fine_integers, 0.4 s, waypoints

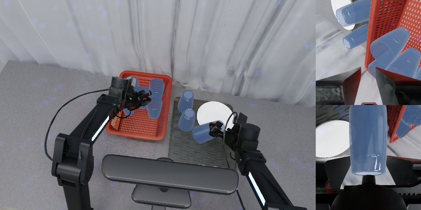R 402 -197 206, 71 36 -61, 7 81 58, 62. L 493 96 214, 49 -56 -67, -6 75 -66, 23. Camera 2 22 1048, 49 3 -87, 10 -100 2
40233,-19677,20555,3841,22820,6875,6185,49276,9610,21441,-3178,25022,-9299,2304

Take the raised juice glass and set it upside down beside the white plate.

39957,-26590,16568,1268,23312,607,2096,52224,10297,17472,-2490,26640,-2353,2278
